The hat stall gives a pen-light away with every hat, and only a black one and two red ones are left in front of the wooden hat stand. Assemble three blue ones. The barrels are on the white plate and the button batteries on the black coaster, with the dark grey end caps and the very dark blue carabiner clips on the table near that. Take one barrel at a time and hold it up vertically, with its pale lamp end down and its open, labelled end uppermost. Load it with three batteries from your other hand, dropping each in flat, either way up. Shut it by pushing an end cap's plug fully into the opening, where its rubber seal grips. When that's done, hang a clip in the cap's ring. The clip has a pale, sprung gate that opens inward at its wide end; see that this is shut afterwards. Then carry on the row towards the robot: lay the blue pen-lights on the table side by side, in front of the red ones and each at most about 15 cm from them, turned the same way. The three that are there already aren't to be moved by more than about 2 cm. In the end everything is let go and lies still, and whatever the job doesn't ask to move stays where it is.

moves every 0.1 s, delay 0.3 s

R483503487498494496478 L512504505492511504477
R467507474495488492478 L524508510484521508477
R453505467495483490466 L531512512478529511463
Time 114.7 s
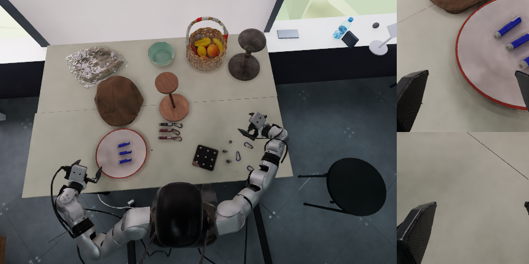C573 R552724333438557554562493578083e559697267 L391721285508557582594524474083e417699213

R450500468495482490476 L532513511477530510475
R451503466495483490466 L532514511477530510477
R453506464494484490477 L531514510477529511488
R453508464493484489487e504496497 L530515509476529511494
R455509464493484488500e502493503 L529516507475528511500
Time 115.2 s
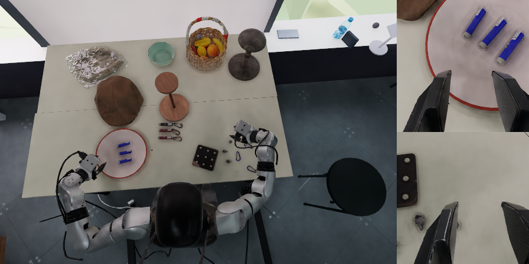C573 R535727319437570534541493591030e561702260 L403723291526579555571522434034e410690224

R454510462492483489500 L524519502475526510500
R453511462492483490500 L519525496474523509500
R458512465492484489500 L508533492480514508500
R463514468493485488500 L501533492488506506500
R479520478495491492500 L496521494495500504500e501499503
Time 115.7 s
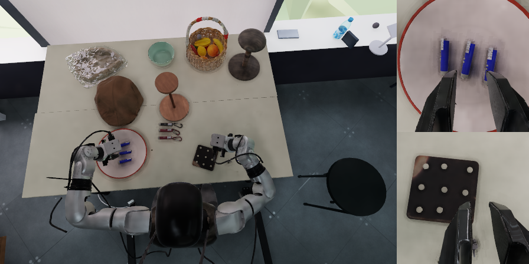C573 R514730303443582510514497599018e561702261 L418726299530594516531507405028e408682242

R492525486497497496500 L498507501e500493502
R501518496 L499499502
R500507501 L500499502
R500501504 L498497503
R500501503 L498496504
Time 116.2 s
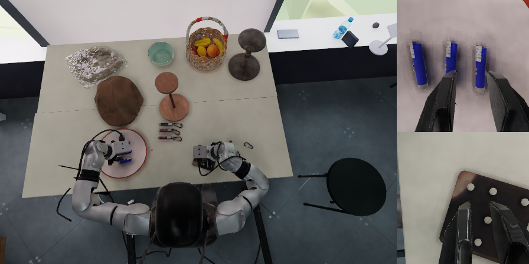C573 R505738293452587496499504600018e557703265 L419735297526597503526496404028e410685248

R500500503 L498496503
R501500503 L499497502
R501500503
R501500502
hold
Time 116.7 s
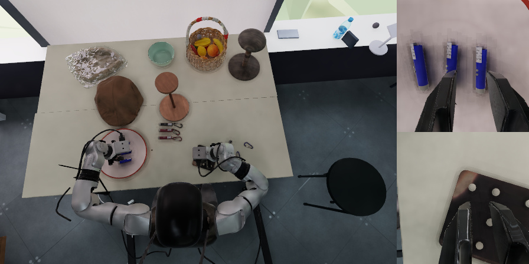C573 R505738293452588497500503600018e557704265 L418735297525597504526497404028e410684248

hold
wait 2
R495505498 L502509496500498500500
R491509496 L504516492
R489512494 L505518490500497500500
R492510494 L506514493
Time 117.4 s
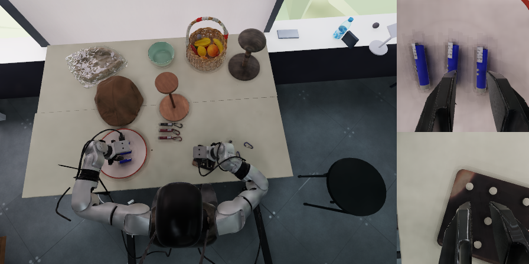C573 R505738294452587498501502600018e557704265 L418735297525597505527498404028e410684248

R493510495 L504509497
R494509496 L503507499
R495509496 L502506500
R497508497 L502507499
R498508498 L501508498
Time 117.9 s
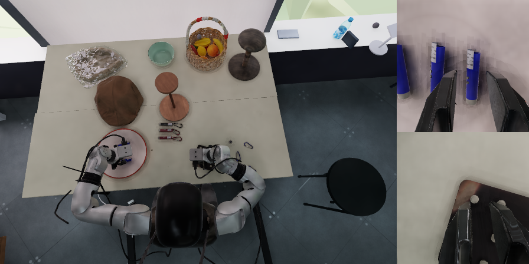C573 R501742292451587498501502600018e554707264 L419741294524597506530498405028e409685246

R499508499 L501510498
R500508499 L501510498
R500506498 L501508498
R500506498 L500505498
R500506498 L501504498500500500492
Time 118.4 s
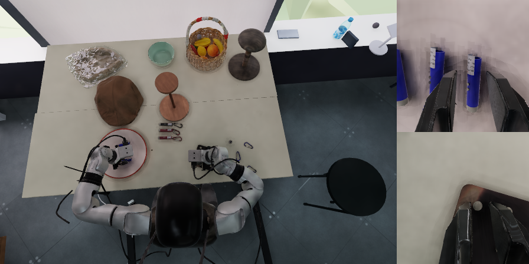C573 R500744292451587499500502600017e554708264 L420743294526596506530498405028e409686246

R500506498 L501503498500500499492
R501506497 L501503498499500499476
R500505497 L501501500500500500479
R500505497 L501501500500500500489
R501505497 L501501500500500500489
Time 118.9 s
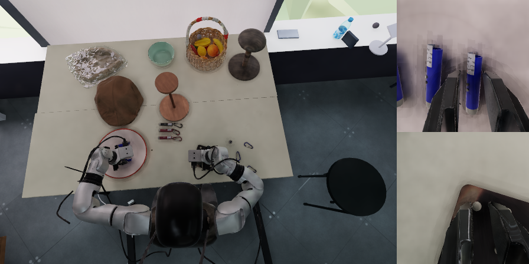C573 R500744292451587499500501600016e554708264 L420744294525597506531498405012e409687246

R501506497 L501501500500500500489
R501506498
R501505498
R500505497
R501505497
R501506497
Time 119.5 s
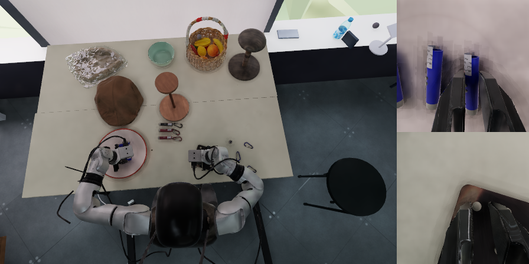C573 R500744292451587499500501600016e554708264 L420744294525597507531498405012e409687246

R500505498
R501506497
R501506497
R501505497
R501505497
R501506497
R501506497
R501505497
R500502497
R500499497
R500500497
R500501497
R500501497499500500495
R500501497499499500495
R500501497499499500485
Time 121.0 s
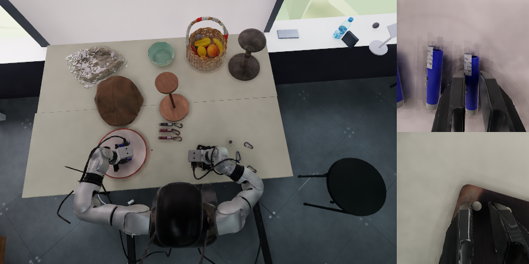C573 R500744292451587499501502600016e553708264 L420744294525597507531498405012e409687246

R500501497499499499487
R500501498499500499493
R500501498499500500493
R500501498499500500493
hold
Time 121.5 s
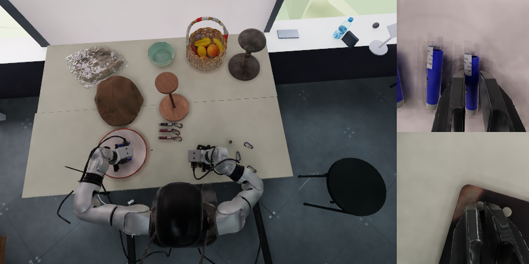C573 R500744292452588499501501600007e553708264 L420744294525597507531498405012e409686246

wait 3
L502480499
L504461499
L520454502506498487490
L535458506514495474490
R499481501 L550464508520493464490
R499462502500499500493 L558460514525492461490
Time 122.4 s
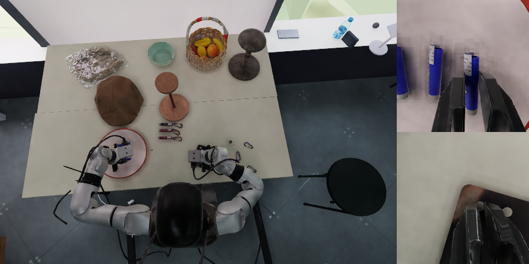C573 R500744292452588499501501600007e553708265 L421738293526596507531498405012e409684244

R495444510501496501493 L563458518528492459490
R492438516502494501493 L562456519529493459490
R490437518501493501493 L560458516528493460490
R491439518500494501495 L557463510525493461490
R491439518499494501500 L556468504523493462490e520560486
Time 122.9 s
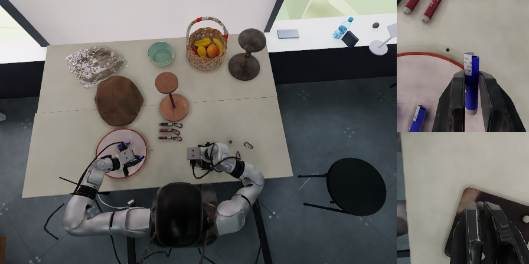C573 R498729294452588496496502600005e552699271 L444727295570560538546503411012e409685233

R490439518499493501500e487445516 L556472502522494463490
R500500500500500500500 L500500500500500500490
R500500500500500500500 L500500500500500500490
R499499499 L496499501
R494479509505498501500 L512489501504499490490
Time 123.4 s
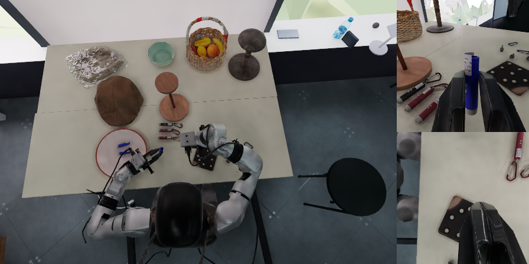C573 R495707300453588492487502599000e547683280 L464716299580506559559504419012e415705227

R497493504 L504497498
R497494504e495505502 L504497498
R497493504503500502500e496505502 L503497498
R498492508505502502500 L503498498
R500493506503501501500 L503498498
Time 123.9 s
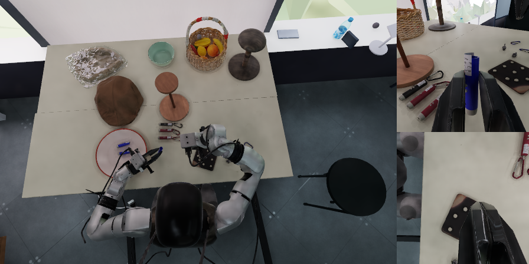C573 R495709298455589489486505599000e548682280 L463717300579508561561503420012e415704227

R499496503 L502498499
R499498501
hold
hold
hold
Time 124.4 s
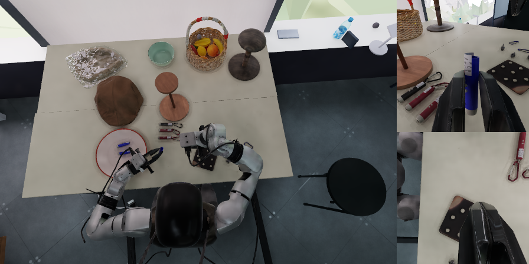C573 R495707300454588492486502599000e547683281 L463717299580508560559503420012e414704228

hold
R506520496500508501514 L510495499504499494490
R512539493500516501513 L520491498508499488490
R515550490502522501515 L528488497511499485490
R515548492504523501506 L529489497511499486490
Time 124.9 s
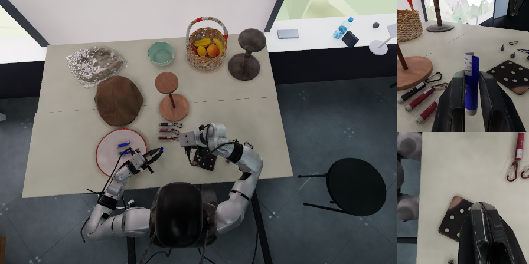C573 R495708300453588492488502599001e547685280 L464716299580507559559503420012e415705228

R514544494504522501500 L527491498510499487490
R513540495504520501500 L527492499509499487490
R510533498504512500500 L525494504506500492490
R509529499503505500500 L524496508502500497490
R504516501e507504489 L516499506
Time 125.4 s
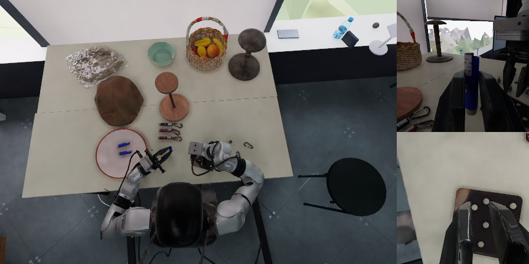C573 R501730295452587506519504598017e553702270 L475710300577479560562502421012e423715229

R502507500e505498496 L510503501
R499501497 L505502498
R497501496 L504501498
R498501496 L504501498
R499502496 L504501498
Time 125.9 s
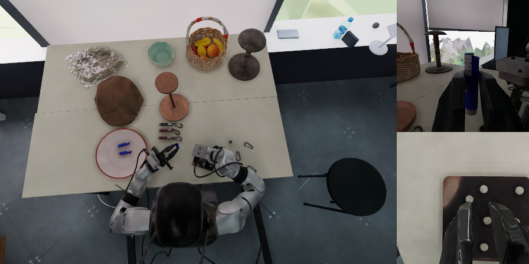C573 R505739295453587514528500596017e555708263 L481708302576474560563503422012e428719232

R499501497 L503501499
R499501498
hold
hold
hold
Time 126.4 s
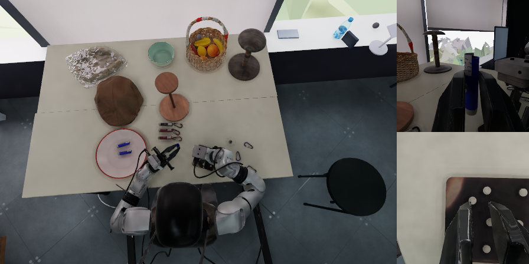C573 R504739295453587513527500596017e555707263 L481708302576474559562502422012e428719232

R502504497499500499500
R503507494498500499500
R503507495
R501503498
hold
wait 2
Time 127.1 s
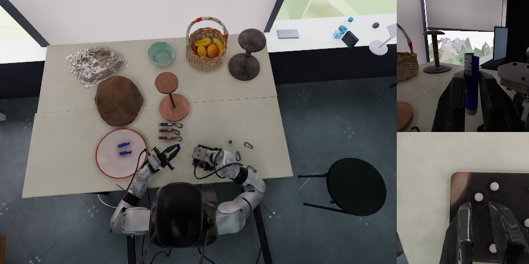C573 R505741293453588511527502596017e555708262 L482708302576474559562502422012e428719232

R499503501
R496505501
R494507501
R494507501
R497507502
R499507502
R500505501
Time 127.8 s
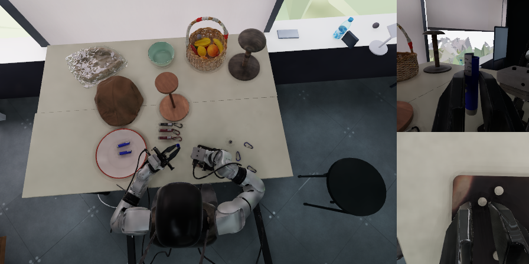C573 R503743293453588510526503596017e554709262 L482709302576474559562502422012e428719232

R500503501
R500502501500500500495
R500502501500500499495
R500502500500500499484
R500501499500500500487
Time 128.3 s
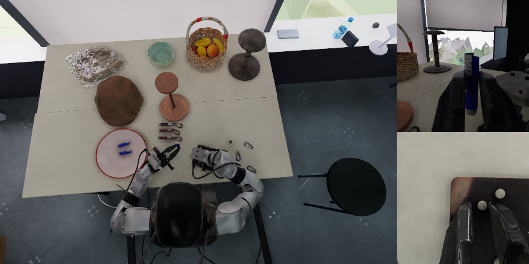C573 R503744293453588511526502596016e554710262 L482709302576474559562502422012e428719232

R499501498499500500493
R499501498499500500493
R499501498499500500493
R499501498
R500501498
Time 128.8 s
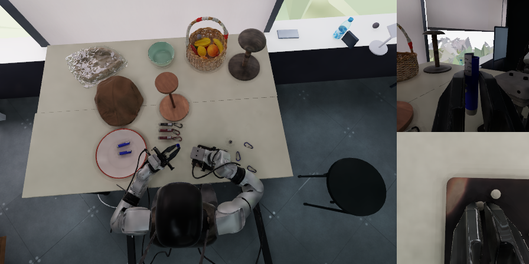C573 R503744294454588512527501596007e554709262 L482709302576474559562502422012e428719232

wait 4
R499481500499499500493
R498461501499497500493
R494443509501491500493
R492436515502487500493
R490436516501484500493
R490438515500483500493
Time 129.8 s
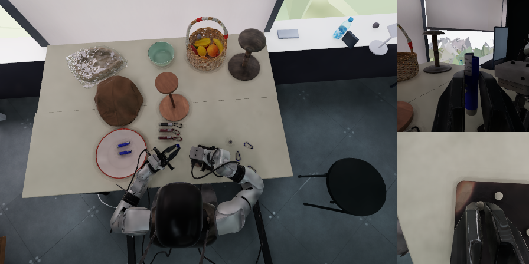C573 R502737293453588508522503597007e553705266 L482709302576474559562502422012e428719232

R489438515500483501493
R489437516500483501493
R485446514501485502493e484451510
R481455512501487502493e481458507
R477478505500492502493
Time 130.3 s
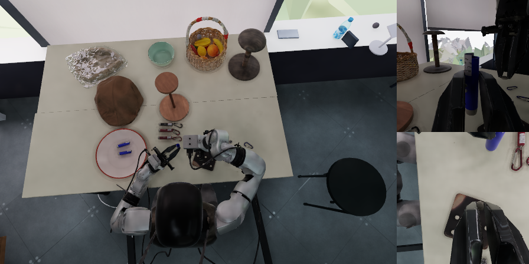C573 R496707299454588494492503600007e548683279 L482709302576474559562502422012e428719232

R474494503501498502493
R482498502502501502493
R491494504503502502493
R498491506504502502493
R498490506504501502493
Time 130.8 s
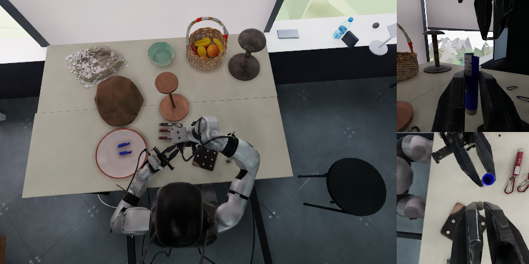C573 R488699300455588486479505598007e541672283 L482709302576474559562502422012e428719232

R497490506504501503493
R497490506504501503493
R498491504503501502493
R499494502
R500497501
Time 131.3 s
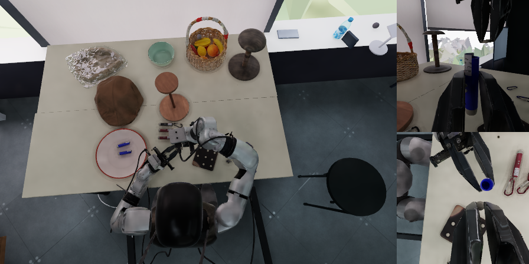C573 R487699300455588487480504598007e540672283 L482709302576474559562502422012e428719232

hold
hold
hold
hold
R496504500
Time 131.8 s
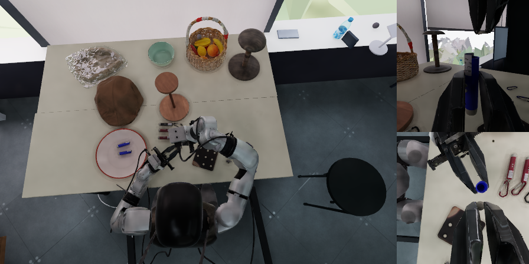C573 R487698301453588489481502598007e540672283 L482709302576474559562502422012e428719232

R493508500
R492510499
R493510499
R494508500e499498500
R494507500e499496500
R494507498
R493507499
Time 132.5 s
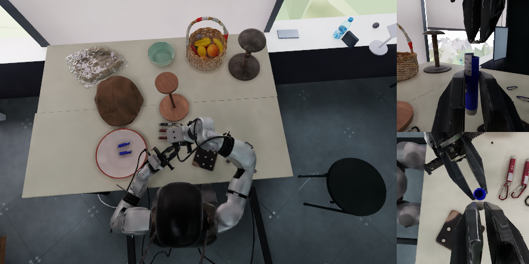C573 R484700301453588490482502598007e539673284 L482709302576474559562502422012e428719232

R495505499
R498503499
R500502499
R500502499
R500502499
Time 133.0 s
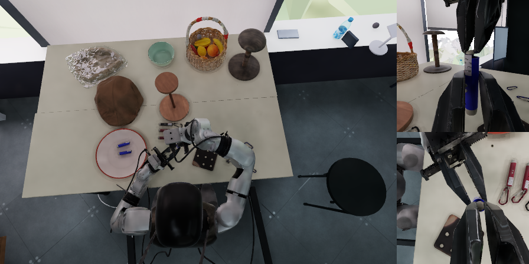C573 R482702301453588490481502598007e538672284 L482709302576474559562502422012e428719232

R500502499
R500502499
hold
hold
hold
hold
hold
hold
R499500499
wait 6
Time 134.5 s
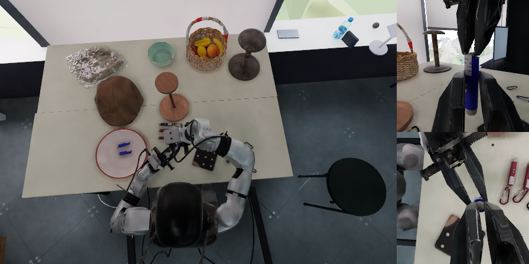C573 R482702301453588489482502598007e537672284 L482709302576474560562502422012e428719232

hold
hold
R500500500500500501514
R500500500500500501511
R500500500500500500508
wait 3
R516497503
R531493505
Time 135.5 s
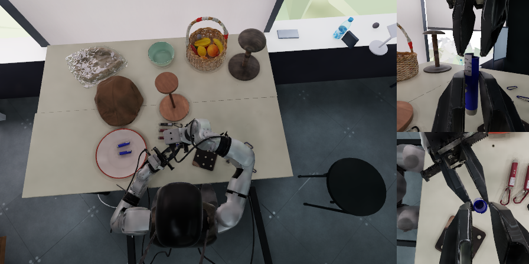C573 R482702301453588489482503598017e538673284 L482709302576474560562502422012e428719232

R533513502501503500500
R525537496500505500500
R518550493500506500500
R516548493501507501500
R515548494502507501500
R515549495502507501500
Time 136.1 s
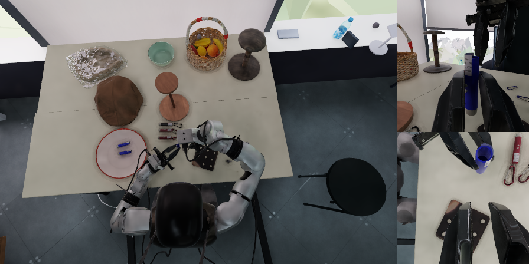C573 R493710301453588491488503599017e547677280 L482709302576474560562502422012e428719232

R514545496502506501500
R514542498503505500500
R511534500503503500500
R508529500
R505516502
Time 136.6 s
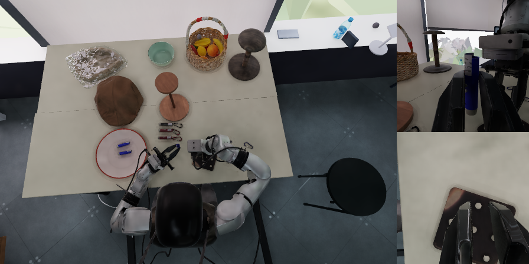C573 R501734298452587496501504600017e556691273 L482709302576474560562502422012e428719232

R503508501
R501503500
R501502499
R501502499
R501502498
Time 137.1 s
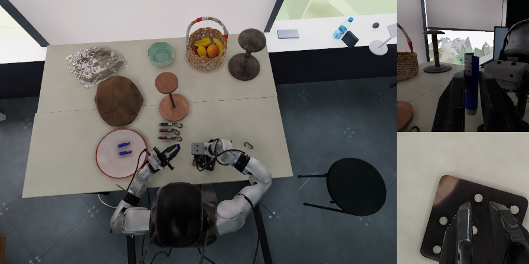C573 R503740298451587498501503600017e557695270 L482709302576474560562502422012e428719232

R500502499
hold
hold
hold
hold
R498503500
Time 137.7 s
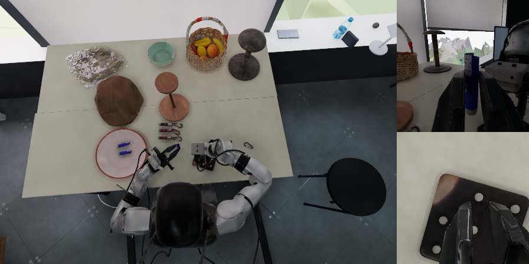C573 R503741298452588499501502600017e557695270 L482709302576474560562502422012e428719232

R496505500
R494506500
R495506500
R497507500
R500507500
R500505500
R500502500
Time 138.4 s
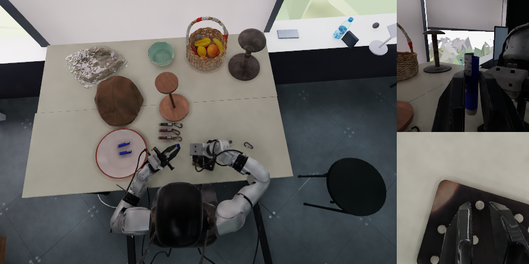C573 R501743298451587498501502600017e556696271 L482709302576474560562502422012e428719232

R500501500500499500494
R500501500500500500494
R500501499500500500485
R500501498499500499487
R500501497499499500493
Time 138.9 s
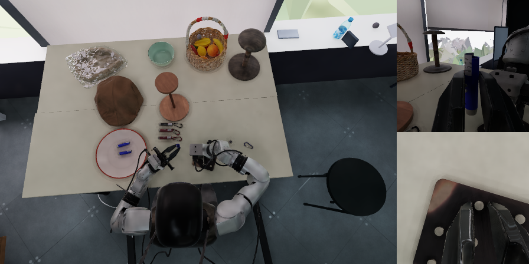C573 R501744299452587499501502600014e556697270 L482709302576474560562502422012e428719232

R500501498499500500493
R500501498499500500493
hold
hold
hold
